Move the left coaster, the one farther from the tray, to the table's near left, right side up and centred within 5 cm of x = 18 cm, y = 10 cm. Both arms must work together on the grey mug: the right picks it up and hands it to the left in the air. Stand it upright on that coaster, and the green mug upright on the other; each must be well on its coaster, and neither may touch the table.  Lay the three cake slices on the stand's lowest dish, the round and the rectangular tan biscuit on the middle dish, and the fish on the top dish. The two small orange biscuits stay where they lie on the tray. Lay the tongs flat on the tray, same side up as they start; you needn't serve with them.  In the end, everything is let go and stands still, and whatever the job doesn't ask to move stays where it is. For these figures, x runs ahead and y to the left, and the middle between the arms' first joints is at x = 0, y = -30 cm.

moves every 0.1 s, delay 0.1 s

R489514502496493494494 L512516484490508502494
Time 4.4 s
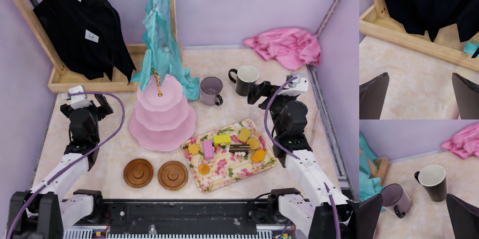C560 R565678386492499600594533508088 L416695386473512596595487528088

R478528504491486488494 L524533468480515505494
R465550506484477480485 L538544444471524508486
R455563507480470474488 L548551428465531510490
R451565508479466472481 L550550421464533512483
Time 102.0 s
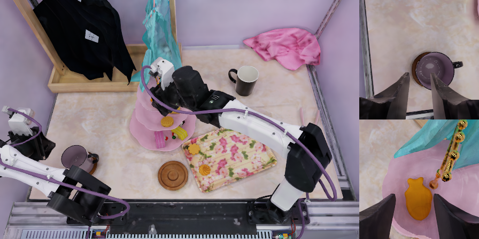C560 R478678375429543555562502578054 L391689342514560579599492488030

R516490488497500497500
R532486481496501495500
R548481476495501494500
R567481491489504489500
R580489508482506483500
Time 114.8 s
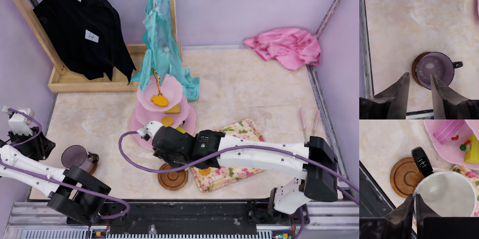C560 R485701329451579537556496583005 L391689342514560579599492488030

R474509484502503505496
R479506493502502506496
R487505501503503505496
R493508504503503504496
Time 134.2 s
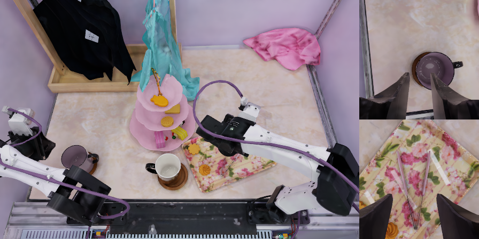C560 R545708350536571560586500449062 L391689342514560579599492488030

R498499500
hold
hold
hold
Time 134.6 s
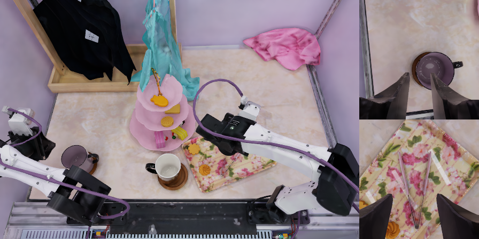C560 R544707350536571561586500449062 L391689342514560579599492488030

hold
hold
hold
hold
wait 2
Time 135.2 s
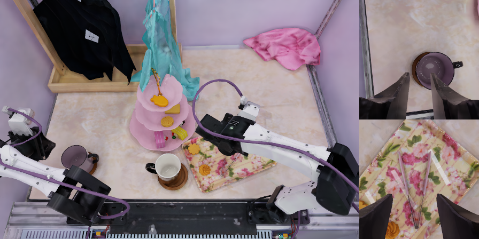C560 R544708350536571560586500449062 L391689342514560579599492488030

hold
hold
hold
hold
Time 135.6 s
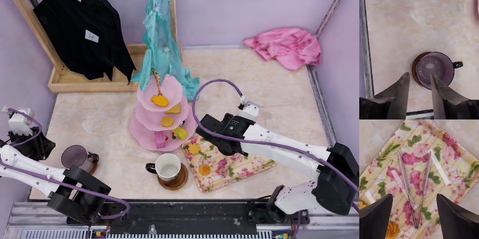C560 R544708350536571560586500449062 L391689342514560579599492488030

done
